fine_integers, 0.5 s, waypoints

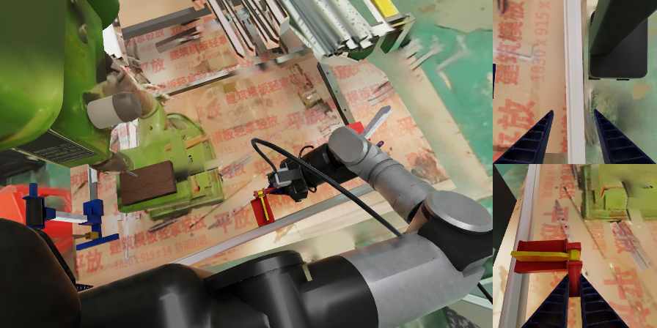R 223 -283 61, 3 76 -65, 100 -3 0, 16. L 98 313 62, 2 -43 -90, -100 -4 0, 57. Camera 74 -247 843, 31 1 -95, -31 -94 -11
22327,-28294,6144,-17434,-16868,-8005,1577,9796,31270,6225,20148,-19418,4630,5669

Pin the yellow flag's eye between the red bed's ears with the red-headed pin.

22316,-28262,6098,-17415,-16743,-8091,4640,9596,31792,6145,20173,-19400,4590,5796
